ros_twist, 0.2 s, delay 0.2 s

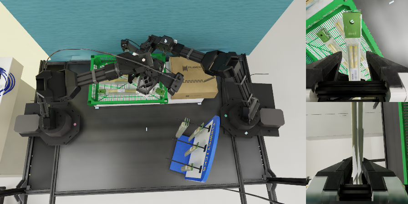R 127 82 232, -84 52 -13, 10 -8 -99, 9. L 90 -4 248, 0 0 -100, -86 51 0, 39. Camera -251 1 1032, 33 -1 -95, -4 -100 0

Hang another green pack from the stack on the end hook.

right_twist: {linear: {x: 0.000, y: 0.000, z: 0.000}, angular: {x: 0.00, y: 0.00, z: 0.00}}
right_gripper: {position: 0.005}
left_twist: {linear: {x: -0.002, y: 0.000, z: 0.000}, angular: {x: 0.00, y: -0.01, z: 0.01}}
left_gripper: {position: 0.039}
